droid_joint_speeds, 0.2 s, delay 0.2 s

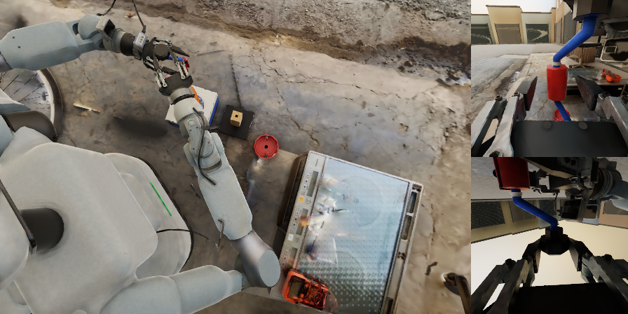R joints -15 67 -41 113 -127 14 1, 354 285 587, 18 98 0, -98 18 0, 40. L joints -69 27 124 -104 -65 -21 53, 391 269 497, 57 -82 0, -82 -58 0, 60. Camera 319 -126 1253, 6 9 -99, 83 -56 0

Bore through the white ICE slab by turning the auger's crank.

[0.00, 0.00, 0.00, 0.00, 0.00, 0.00, 0.00, 1.00, 0.01, 0.02, 0.00, -0.01, 0.00, 0.01, -0.03, 0.94]
